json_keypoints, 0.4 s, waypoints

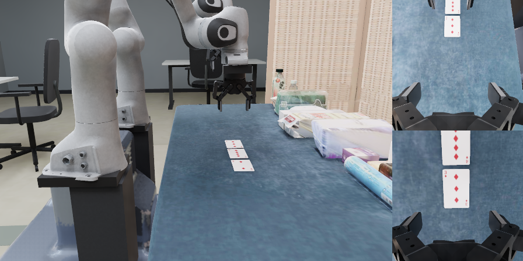R 401 1 126, 1 -1 -100, -100 -1 -1, 85. L 388 228 241, 0 -47 -88, -100 0 0, 85. Camera 265 -1096 366, 0 96 -28, 100 -1 -1
{"right": {"points": [399.9, 2.2, 245.5, 453.5, 2.0, 126.0, 348.5, 0.9, 125.0]}, "left": {"points": [387.6, 284.2, 347.2, 335.2, 227.3, 241.5, 440.1, 227.8, 241.2]}}

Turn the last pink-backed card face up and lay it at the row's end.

{"right": {"points": [399.7, 2.4, 239.0, 452.2, 2.5, 119.0, 347.4, 1.3, 118.9]}, "left": {"points": [387.4, 284.0, 347.2, 335.2, 227.1, 241.5, 439.9, 227.6, 241.3]}}
